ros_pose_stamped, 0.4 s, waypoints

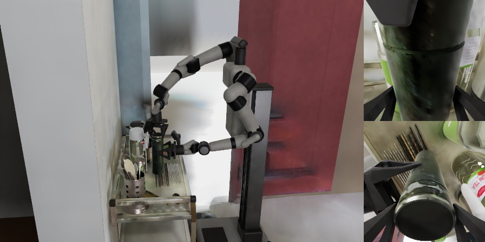R 449 110 258, -2 1 -100, 89 -45 -2, 64. L 440 109 170, 99 -15 -7, -15 -99 0, 64. Camera 511 1793 957, -11 -93 -34, -99 11 0
right_pose: {position: {x: 0.4494, y: 0.1095, z: 0.2577}, orientation: {x: -0.852, y: -0.524, z: 0.004, w: 0.010}}
right_gripper: {position: 0.0637}
left_pose: {position: {x: 0.4397, y: 0.1088, z: 0.1697}, orientation: {x: 0.728, y: -0.058, z: 0.682, w: 0.051}}
left_gripper: {position: 0.0639}

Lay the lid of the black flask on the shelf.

right_pose: {position: {x: 0.4502, y: 0.1076, z: 0.2569}, orientation: {x: -0.831, y: -0.556, z: 0.002, w: 0.004}}
right_gripper: {position: 0.0234}
left_pose: {position: {x: 0.4394, y: 0.1088, z: 0.1696}, orientation: {x: 0.728, y: -0.058, z: 0.682, w: 0.051}}
left_gripper: {position: 0.0231}
